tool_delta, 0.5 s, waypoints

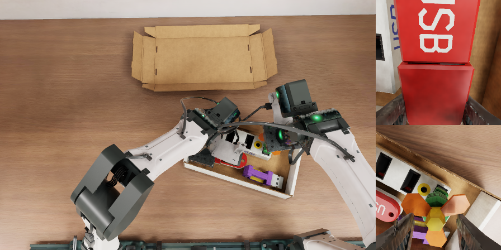R 218 761 249, -3 97 23, 99 0 15, 43. L 45 849 240, 10 99 7, -31 10 -95, 52. Camera 886, -1 94 35, 100 1 0

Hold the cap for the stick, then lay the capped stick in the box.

R499500499500501499499 L497509514496499500459
